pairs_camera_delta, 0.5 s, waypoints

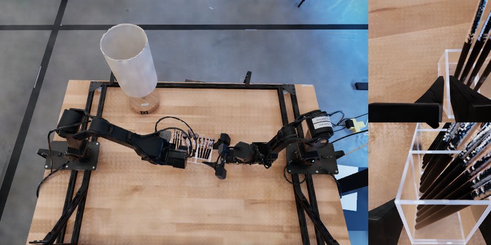R 92 136 1018, -89 2 46, 19 -89 42, 59. L -64 103 1008, 17 -6 98, 97 17 -16, 5. Camera 1029, 0 -43 -90

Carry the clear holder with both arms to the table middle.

R: position x=+0 y=+0 z=+1 rotation rx=+0.0 ry=-0.1 rz=+0.1 grip=+20 | L: position x=+0 y=+0 z=+1 rotation rx=+0.0 ry=-0.1 rz=+0.1 grip=+17
